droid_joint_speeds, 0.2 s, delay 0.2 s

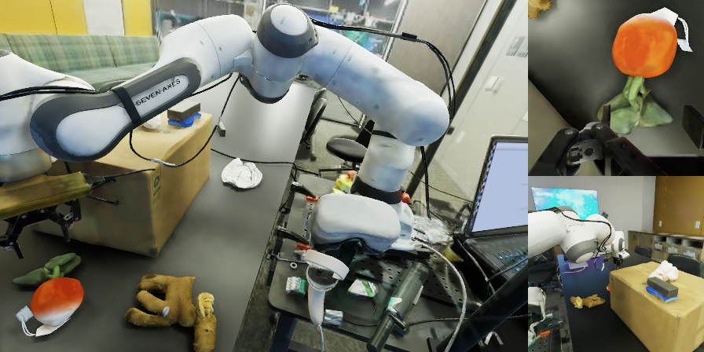R joints 1 71 55 -66 -56 113 81, 636 412 138, 0 0 -100, 46 89 0, 68. Camera 179 664 566, 17 -86 -49, -95 -28 15

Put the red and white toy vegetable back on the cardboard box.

[0.00, 0.00, 0.00, 0.00, 0.00, 0.00, 0.00, 0.23]
